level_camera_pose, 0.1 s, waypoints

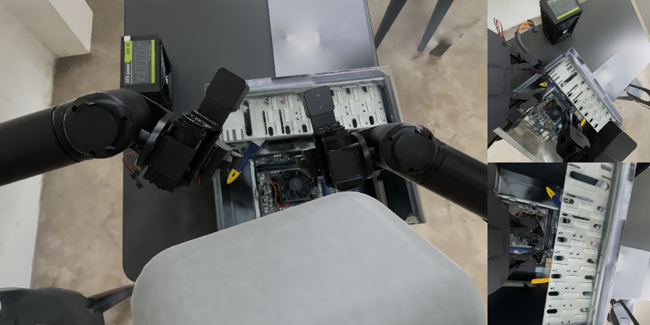R 158 788 206, 1 96 28, 96 -8 25, 31. L -37 674 195, 22 93 31, 82 0 -57, 37. Camera 887, 0 97 24, 100 0 0
R539697302501596528596492525031 L491668299522593531582500443037

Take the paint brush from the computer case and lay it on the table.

R544696302504596528596488525032 L495669298523593529580499441036
